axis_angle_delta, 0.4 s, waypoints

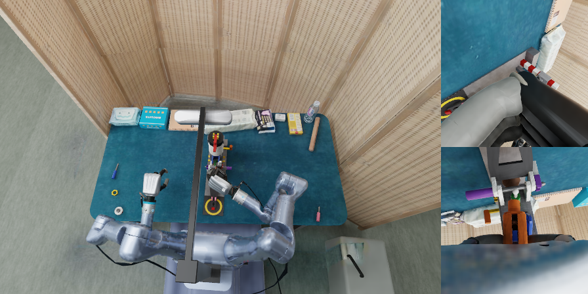R 359 -13 214, 84 8 -54, 2 99 17, 27, tips -9 102 117, -23 122 145, -29 85 92, -45 83 82, -60 78 70. L 328 236 186, 61 -51 -61, 72 5 69, 29, tips -2 93 115, 16 118 144, 19 65 66, 34 65 59, 50 71 53. Camera -83 -48 1322, 46 2 -89, 5 -100 0

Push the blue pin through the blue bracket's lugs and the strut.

right position: 1.5 1.4 -1.4; rotation: -0.69 -0.72 0.06 9.7; gripper: 0.0; thumb: 0.0 0.0 0.0; index: 0.0 0.0 0.0; little: 0.0 0.0 0.0
left position: 0.5 3.9 -2.5; rotation: -0.30 0.27 0.91 12.3; gripper: 3.5; thumb: 0.0 0.0 -0.1; index: 0.0 0.0 0.0; middle: 0.0 0.0 0.0; little: 0.0 0.0 0.0
